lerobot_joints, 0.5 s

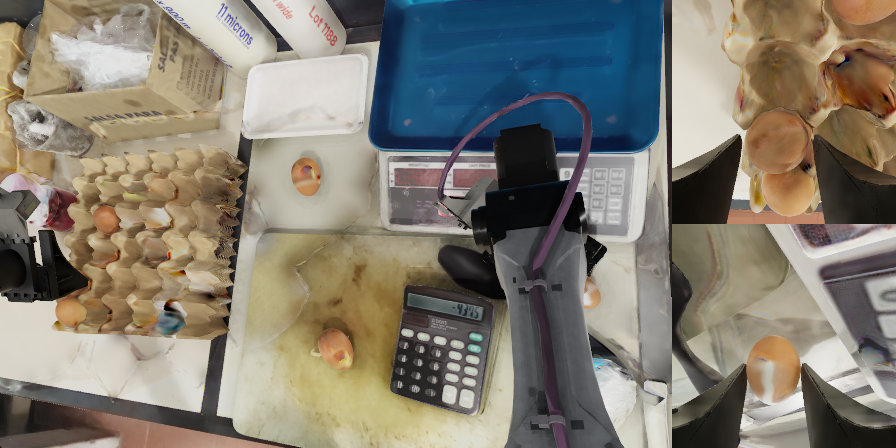R joints 8 121 89 -58 0 -46, 372 -204 30, 0 0 -100, 81 -59 0, 39. L joints 43 121 104 -57 13 40, 341 521 97, 35 1 -94, 2 -100 0, 53. Camera 290 -200 744, 19 38 -90, 8 -92 -37
{"right_j1.pos": 8.2, "right_j2.pos": 121.5, "right_j3.pos": 89.2, "right_j4.pos": -57.8, "right_j5.pos": 0.2, "right_j6.pos": -45.9, "right_grip.pos": 44, "left_j1.pos": 42.7, "left_j2.pos": 121.3, "left_j3.pos": 103.8, "left_j4.pos": -57.1, "left_j5.pos": 13.1, "left_j6.pos": 39.8, "left_grip.pos": 61}

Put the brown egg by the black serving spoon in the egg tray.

{"right_j1.pos": 7.9, "right_j2.pos": 121.2, "right_j3.pos": 91.5, "right_j4.pos": -59.5, "right_j5.pos": -0.6, "right_j6.pos": -46.2, "right_grip.pos": 31, "left_j1.pos": 42.8, "left_j2.pos": 121.4, "left_j3.pos": 105.9, "left_j4.pos": -58.8, "left_j5.pos": 13.2, "left_j6.pos": 39.8, "left_grip.pos": 60}
